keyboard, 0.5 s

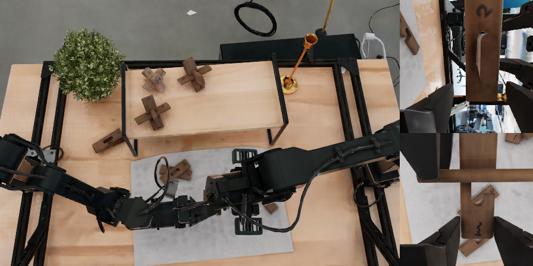R 96 770 129, -17 98 2, -1 -2 100, 28. L 41 776 94, 99 9 10, 9 -100 -2, 45. Camera 926, 1 94 35, 100 -1 0

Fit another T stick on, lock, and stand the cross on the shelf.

R> x28 L> a28 r2 s4
